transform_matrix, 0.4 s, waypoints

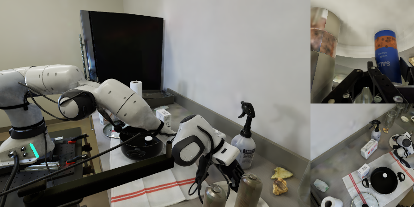R 734 -562 66, 47 -52 -71, 74 67 -1, 38. Camera 258 -797 564, 38 85 -36, 91 -41 0
matrix: -0.485 0.738 0.469 0.734 0.523 0.675 -0.520 -0.562 -0.700 -0.007 -0.714 0.066; gripper: 0.038

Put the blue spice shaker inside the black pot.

matrix: -0.477 0.738 0.477 0.734 0.519 0.674 -0.526 -0.557 -0.710 -0.004 -0.705 0.111; gripper: 0.000
